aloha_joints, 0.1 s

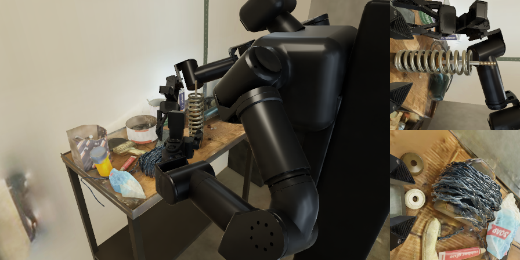R joints -72 -21 89 -64 -25 1 68, 450 46 54, -30 54 -78, 87 49 0, 44. L joints 46 29 13 -140 21 4 -46, 278 99 176, 50 -85 -17, -86 -50 0, 61. Camera -261 720 648, 55 -67 -49, -77 -63 0
[0.808, 0.503, 0.219, -2.436, 0.362, 0.069, -0.801, 0.59, -1.261, -0.360, 1.547, -1.110, -0.436, 0.015, 1.195, 0.43]

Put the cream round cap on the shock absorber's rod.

[0.808, 0.503, 0.219, -2.436, 0.362, 0.069, -0.801, 0.60, -1.265, -0.351, 1.551, -1.104, -0.431, 0.011, 1.200, 0.43]
